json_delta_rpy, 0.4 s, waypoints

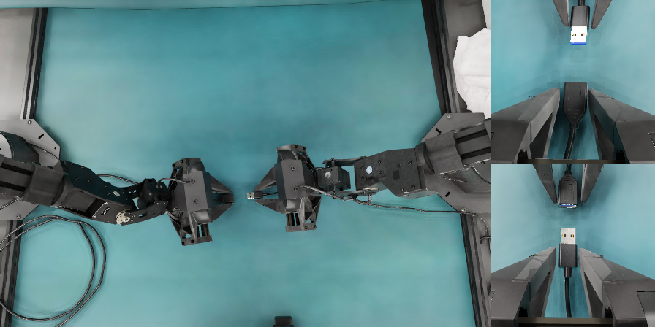R -61 -39 36, -6 76 -65, 100 8 0, 13. L -68 32 23, 10 -73 -67, -99 -15 1, 17. Camera -128 -6 676, 20 0 -98, -2 -100 0

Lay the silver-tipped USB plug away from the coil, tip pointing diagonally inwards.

{"right": {"position": {"x": -2.7, "y": 13.0, "z": -0.6}, "rotation": {"roll": -0.1, "pitch": 0.0, "yaw": 0.0}, "grip": 0.00}, "left": {"position": {"x": -0.5, "y": -6.7, "z": 10.7}, "rotation": {"roll": -1.7, "pitch": 0.0, "yaw": -0.5}, "grip": 0.00}}
